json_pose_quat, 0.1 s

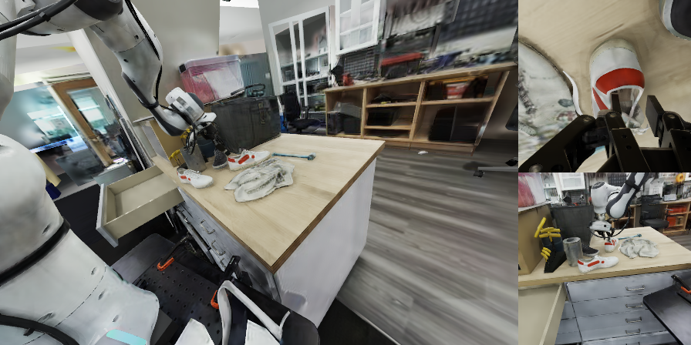R 232 -651 104, -23 -33 -92, 68 -72 9, 30. Camera -361 -53 379, 52 -72 -47, -85 -47 -22
{"arm": {"position": [0.232, -0.651, 0.104], "rotation": [0.114, 0.913, 0.353, -0.170], "gripper": 0.030}}

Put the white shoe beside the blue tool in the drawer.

{"arm": {"position": [0.229, -0.678, 0.068], "rotation": [0.127, 0.912, 0.347, -0.181], "gripper": 0.031}}
